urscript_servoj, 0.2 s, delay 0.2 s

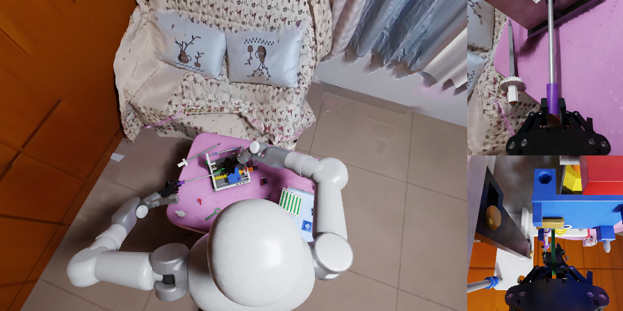R joints 76 15 -113 -60 -124 0 -44, 435 79 109, -14 70 -70, -98 -20 -1, 4. L joints -29 73 80 -77 -3 -34 3, 394 328 47, 59 -61 -53, -75 -15 -65, 16. Camera 46 33 1262, 37 -1 -93, -7 -100 -2
servoj([1.3191, 0.2552, -1.9805, -1.0451, -2.1682, 0.0067, -0.7757]) # right
rq_move(239) # right
servoj([-0.5000, 1.2656, 1.4010, -1.3385, -0.0570, -0.5954, 0.0470]) # left
rq_move(197) # left

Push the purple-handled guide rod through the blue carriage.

rq_move(255) # right
servoj([-0.5022, 1.2598, 1.4001, -1.3689, -0.0552, -0.5592, 0.0468]) # left
rq_move(255) # left
